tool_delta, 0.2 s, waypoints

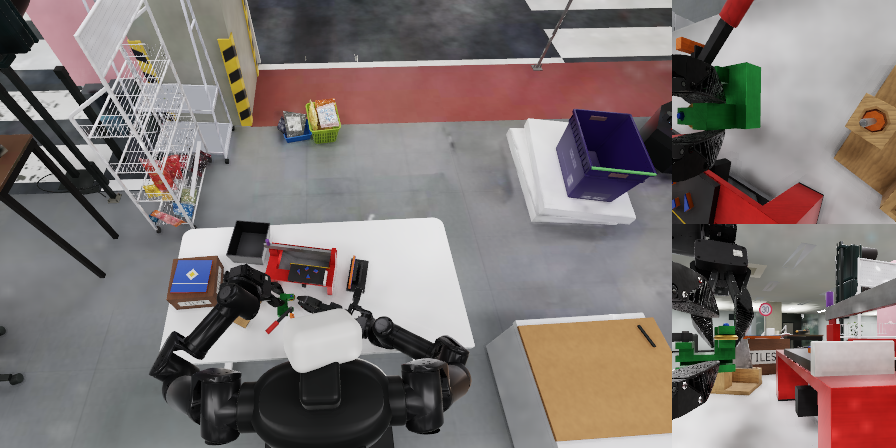R -137 1313 509, -93 0 37, 0 100 0, 45. L -204 1314 520, 43 90 5, -10 0 100, 26. Camera 1424, 0 84 55, 100 0 0

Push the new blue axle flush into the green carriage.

R502497501501500500501 L500500500500500500490
